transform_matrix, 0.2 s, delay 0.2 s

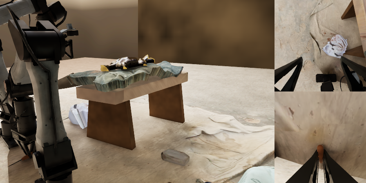R 8 27 20, 1 1 -100, 20 -98 -1, 13. L 272 279 317, 48 -1 -88, -1 -100 0, 98. Camera -189 -745 415, 64 73 -24, 75 -66 0
right matrix: 0.979 0.201 0.006 0.008 0.201 -0.979 0.007 0.027 0.007 -0.005 -1.000 0.020; gripper: 0.013
left matrix: 0.877 -0.011 0.479 0.272 -0.010 -1.000 -0.006 0.279 0.480 0.001 -0.878 0.317; gripper: 0.098

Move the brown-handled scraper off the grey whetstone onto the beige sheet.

right matrix: 0.979 0.201 0.006 0.008 0.201 -0.980 0.004 0.026 0.006 -0.003 -1.000 0.020; gripper: 0.042
left matrix: 0.877 -0.011 0.480 0.272 -0.010 -1.000 -0.006 0.279 0.480 0.001 -0.877 0.317
